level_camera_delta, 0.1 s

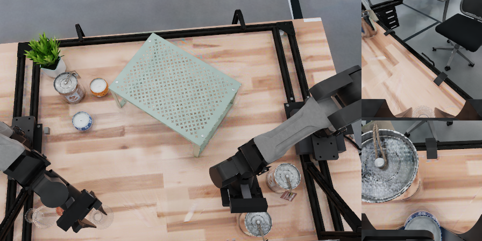R 168 976 107, 1 85 -53, -100 0 -3, 60. L -224 899 27, 64 57 -52, -63 -2 -78, 38. Camera 993, 0 95 33, 100 0 0

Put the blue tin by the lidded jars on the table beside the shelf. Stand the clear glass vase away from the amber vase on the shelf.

R500500500500500500494 L536433533498482495494
